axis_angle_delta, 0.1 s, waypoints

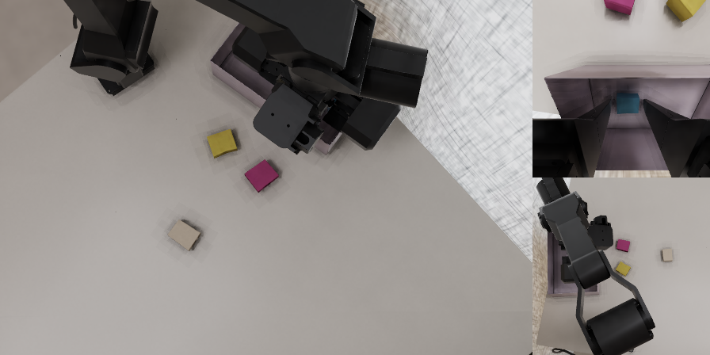R 165 166 19, -3 7 -100, -95 -32 0, 46. Camera 345 -28 1002, -13 9 -99, 57 82 0

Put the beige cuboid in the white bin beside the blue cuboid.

position: 0.0 0.0 1.7; rotation: 0.18 0.35 0.92 0.2; gripper: 4.6
